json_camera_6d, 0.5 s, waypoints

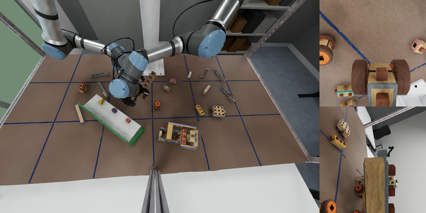R -121 -200 694, 68 73 -5, -3 -4 -100, 58. L -114 -124 689, 16 -18 97, -85 -53 5, 32. Camera 809, 5 -42 -91
{"right": {"position": [-0.121, -0.200, 0.694], "rotation": [0.730, -0.684, 0.011, -0.026, -0.044, -0.999], "gripper": 0.058}, "left": {"position": [-0.114, -0.124, 0.689], "rotation": [-0.503, 0.831, 0.237, -0.849, -0.527, 0.045], "gripper": 0.032}}

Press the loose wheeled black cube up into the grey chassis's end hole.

{"right": {"position": [-0.082, -0.172, 0.694], "rotation": [0.733, -0.680, 0.021, -0.020, -0.052, -0.998], "gripper": 0.058}, "left": {"position": [-0.114, -0.124, 0.689], "rotation": [-0.503, 0.831, 0.237, -0.849, -0.527, 0.046], "gripper": 0.000}}
